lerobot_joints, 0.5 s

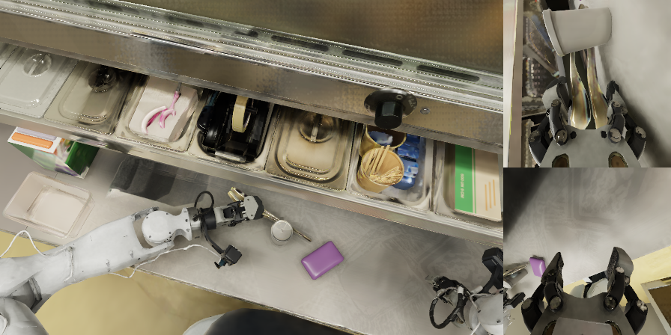R joints -86 48 74 -130 85 31 11, 338 -368 97, 32 -2 -95, -57 -80 -17, 83. L joints 48 -32 -22 -103 133 12 13, 430 82 47, 48 -85 -20, -2 22 -98, 67. Camera 182 27 864, 41 11 -91, 26 -97 0
{"right_j1.pos": -86.0, "right_j2.pos": 48.1, "right_j3.pos": 74.5, "right_j4.pos": -129.5, "right_j5.pos": 85.4, "right_j6.pos": 30.9, "right_j7.pos": 11.3, "right_grip.pos": 69, "left_j1.pos": 48.3, "left_j2.pos": -32.4, "left_j3.pos": -22.3, "left_j4.pos": -102.9, "left_j5.pos": 132.8, "left_j6.pos": 12.0, "left_j7.pos": 13.0, "left_grip.pos": 56}

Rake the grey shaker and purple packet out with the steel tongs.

{"right_j1.pos": -86.0, "right_j2.pos": 48.1, "right_j3.pos": 74.5, "right_j4.pos": -129.5, "right_j5.pos": 85.4, "right_j6.pos": 30.9, "right_j7.pos": 11.3, "right_grip.pos": 70, "left_j1.pos": 49.2, "left_j2.pos": -31.4, "left_j3.pos": -22.0, "left_j4.pos": -104.5, "left_j5.pos": 133.3, "left_j6.pos": 12.3, "left_j7.pos": 12.0, "left_grip.pos": 24}
